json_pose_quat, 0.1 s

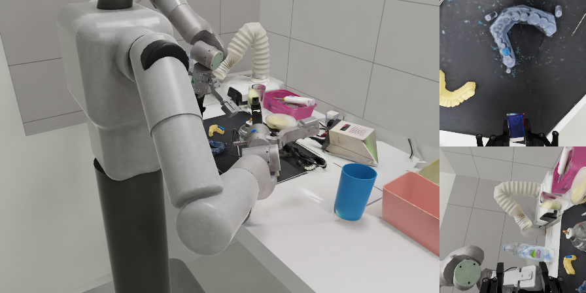R 353 -55 193, 56 83 4, 17 -6 -98, 45. L 278 205 59, -10 24 -97, -92 -38 0, 18. Camera -266 -888 638, 45 75 -48, 86 -51 0
{"right": {"position": [0.353, -0.055, 0.193], "rotation": [0.670, -0.676, 0.144, -0.269], "gripper": 0.045}, "left": {"position": [0.278, 0.205, 0.059], "rotation": [0.071, -0.824, 0.551, 0.110], "gripper": 0.018}}

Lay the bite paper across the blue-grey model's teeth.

{"right": {"position": [0.352, -0.055, 0.193], "gripper": 0.046}, "left": {"position": [0.288, 0.187, 0.062], "rotation": [0.084, -0.775, 0.618, 0.104], "gripper": 0.014}}
